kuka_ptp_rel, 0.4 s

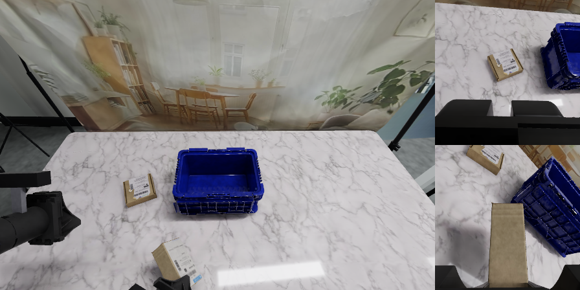R joints 82 100 66 -35 56 23, 177 84 97, 85 8 -52, 42 -69 58, 39. L joints 35 75 81 -61 29 24, 275 331 240, 69 -11 -71, -3 -99 12, 0. Camera 102 -10 715, 68 1 -74, 2 -100 0

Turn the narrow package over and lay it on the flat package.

R: PTP_REL {A1 -0.02, A2 -0.05, A3 -0.07, A4 0.02, A5 -0.08, A6 0.00}
R: GRIP(27.3)
L: PTP_REL {A1 -0.07, A2 0.13, A3 0.16, A4 -0.22, A5 0.01, A6 -0.04}
L: GRIP(1.0)
